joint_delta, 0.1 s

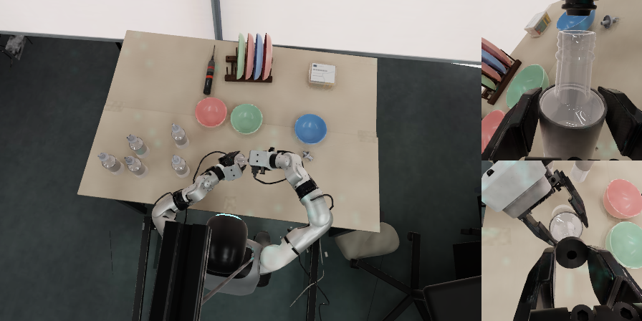R joints -111 -64 89 6 63 18 49, 326 -33 200, 13 69 -72, 98 2 20, 28. L joints -44 43 -33 -27 -16 44 -12, 345 12 130, 68 -63 -38, -72 -48 -49, 53. Camera -32 -43 1367, 29 4 -96, 15 -99 0

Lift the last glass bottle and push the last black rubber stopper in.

R510507500501504499492489 L500500500500500500500489
